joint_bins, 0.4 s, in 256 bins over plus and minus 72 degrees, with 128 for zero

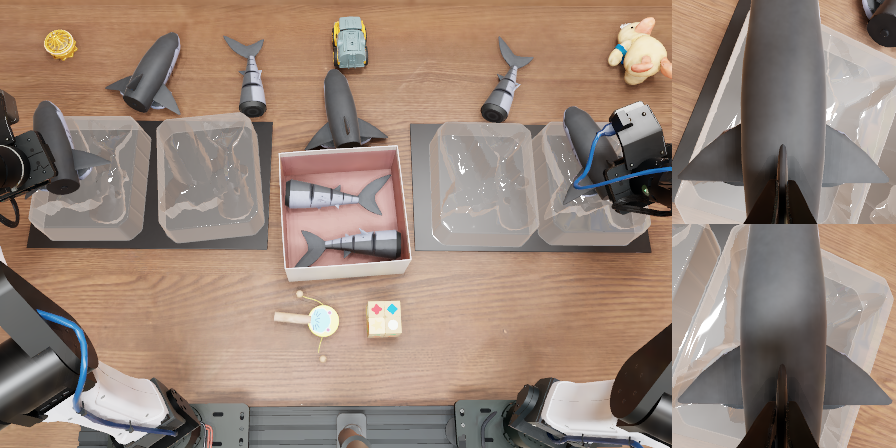R joints -26 91 66 -40 -10 -46, 351 -392 144, 45 -3 -89, 32 -93 20, 5. L joints 34 102 80 -47 14 9, 366 447 147, 43 -1 -90, 34 -93 17, 5. Camera 28 38 907, 31 -2 -95, -1 -100 1

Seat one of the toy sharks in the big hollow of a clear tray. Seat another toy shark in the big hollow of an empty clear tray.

128 129 129 127 128 128 0 128 128 128 128 128 128 0
